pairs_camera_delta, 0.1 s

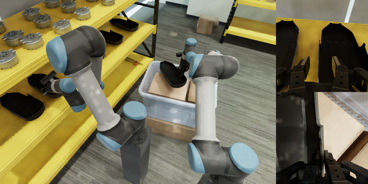R 353 -147 1547, -7 71 71, 94 -19 29, 6. L -557 -28 1172, -72 2 69, 50 -68 54, 38. Camera 952, 0 -69 -73

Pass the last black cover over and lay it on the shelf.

R: position x=+0 y=-11 z=-11 rotation rx=+0.1 ry=+0.0 rz=+0.0 grip=-6 | L: position x=+7 y=-2 z=-8 rotation rx=+0.9 ry=-1.4 rz=+1.3 grip=-1
